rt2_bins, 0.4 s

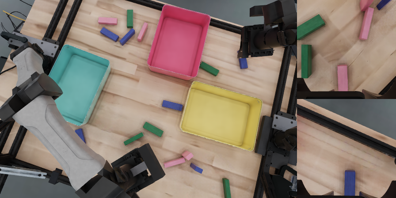R 255 -260 46, 30 16 -94, 41 -91 -2, 49. L -264 15 60, 15 -30 -94, -67 -73 12, 55. Camera -119 1 710, 16 5 -99, 31 -95 0

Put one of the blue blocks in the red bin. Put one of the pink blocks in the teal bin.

0 129 128 126 128 129 129 86 128 127 125 128 129 128 67
